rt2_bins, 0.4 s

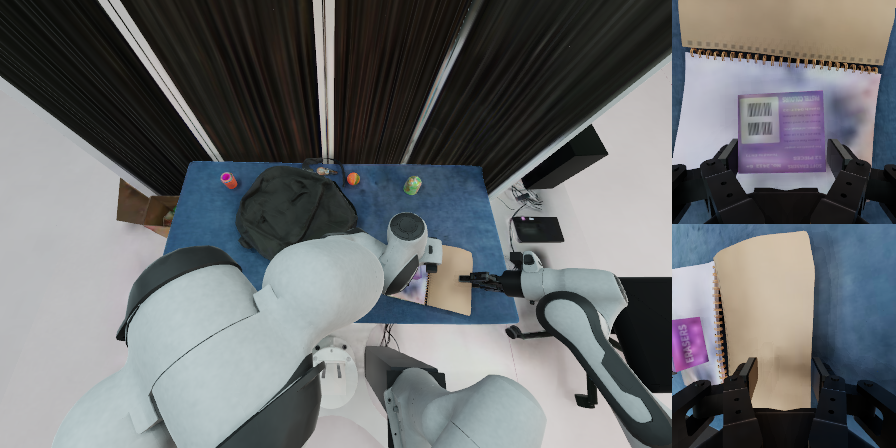R 326 -431 35, 14 60 -79, -17 -77 -62, 45. L 361 -225 53, -5 -25 -97, -99 10 2, 71. Camera 187 1 848, 36 0 -93, 4 -100 1

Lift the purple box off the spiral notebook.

0 128 128 128 128 128 128 120 128 128 132 129 127 128 188
